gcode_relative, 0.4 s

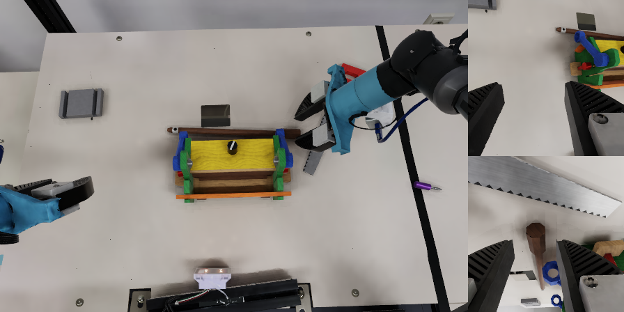R 369 -174 40, 3 48 -88, -100 9 1, 43. L 231 204 164, 51 -33 -79, -9 -94 33, 60. Camera 105 -31 619, 34 -1 -94, -3 -100 0

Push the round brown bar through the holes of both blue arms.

T1 G91 G1 X1.6 Y5.8 Z-13.8 A0.0 B0.0 C0.0 S41.6
T2 G91 G1 X0.0 Y0.0 Z0.0 A0.0 B0.0 C0.0 S60.2
